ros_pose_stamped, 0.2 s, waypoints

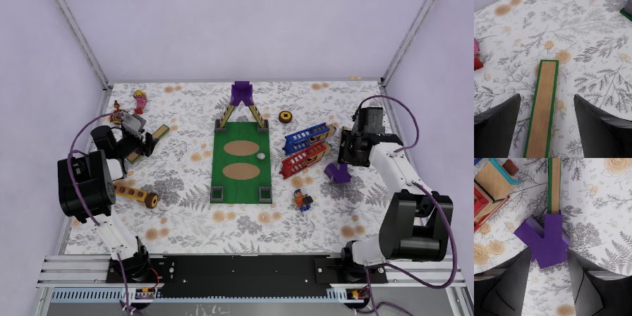R 320 -329 98, 49 -6 -87, -17 -99 -2, 40. L 445 334 67, 85 -47 -26, -51 -85 -13, 61. Camera -169 11 944, 51 1 -86, 1 -100 -1
right_pose: {position: {x: 0.3200, y: -0.3288, z: 0.0983}, orientation: {x: 0.963, y: -0.086, z: 0.255, w: 0.010}}
right_gripper: {position: 0.0397}
left_pose: {position: {x: 0.4447, y: 0.3344, z: 0.0667}, orientation: {x: 0.753, y: -0.250, z: 0.598, w: 0.111}}
left_gripper: {position: 0.0612}

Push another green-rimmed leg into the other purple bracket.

right_pose: {position: {x: 0.3222, y: -0.3344, z: 0.0924}, orientation: {x: 0.962, y: -0.101, z: 0.251, w: 0.019}}
left_pose: {position: {x: 0.4464, y: 0.3431, z: 0.0577}, orientation: {x: 0.752, y: -0.260, z: 0.586, w: 0.154}}
left_gripper: {position: 0.0611}
